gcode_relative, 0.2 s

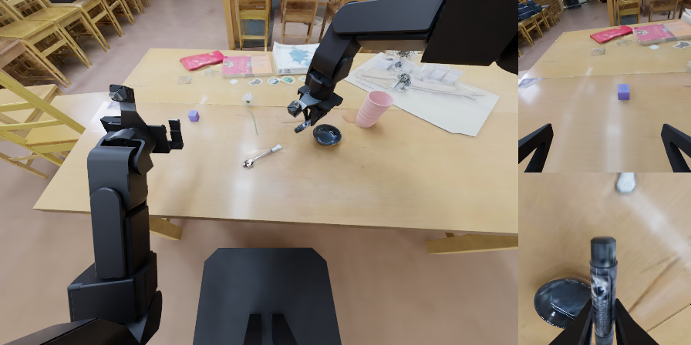R 606 -132 79, 1 0 -100, 79 61 0, 19. L 535 284 144, 94 10 -33, 6 -99 -15, 99. Base. Camera 219 25 437, 50 0 -87, 0 -100 -1

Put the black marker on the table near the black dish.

T1 G91 G1 X-27.3 Y-14.8 Z-2.6 A-0.1 B0.3 C0.2 S5.2
